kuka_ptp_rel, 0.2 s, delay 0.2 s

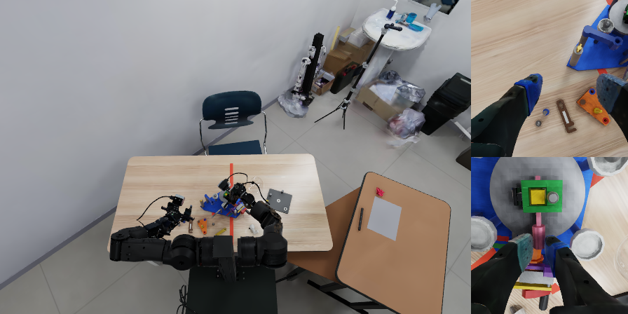R joints 44 7 -57 57 34 11 -65, 353 -3 82, 20 18 -96, 78 -62 5, 10. L joints 32 -99 16 120 -82 14 -8, 269 219 205, 72 -27 -64, -35 -94 0, 50. Camera -172 -30 1359, 53 0 -85, -1 -100 -1

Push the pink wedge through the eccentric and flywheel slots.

R: PTP_REL {A1 0.66, A2 -1.16, A3 -0.07, A4 -1.81, A5 -0.15, A6 0.22, A7 0.41}
R: GRIP(0.0)
L: GRIP(51.1)
